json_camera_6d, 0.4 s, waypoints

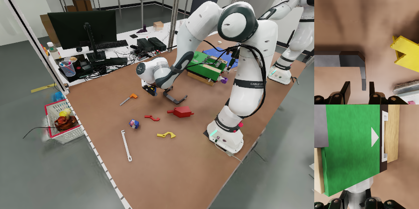R 657 -323 1244, -43 89 18, 39 0 92, 28. L 57 -129 1041, 41 19 89, -71 -55 44, 32. Camera 752, 7 -67 -74
{"right": {"position": [0.657, -0.323, 1.244], "rotation": [-0.814, -0.464, 0.350, 0.394, 0.001, 0.919], "gripper": 0.028}, "left": {"position": [0.057, -0.129, 1.041], "rotation": [-0.573, 0.815, 0.088, -0.712, -0.548, 0.439], "gripper": 0.032}}

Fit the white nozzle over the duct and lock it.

{"right": {"position": [0.658, -0.319, 1.246], "rotation": [-0.809, -0.467, 0.355, 0.250, 0.274, 0.929], "gripper": 0.000}, "left": {"position": [0.057, -0.130, 1.041], "rotation": [-0.574, 0.813, 0.092, -0.710, -0.551, 0.439], "gripper": 0.032}}
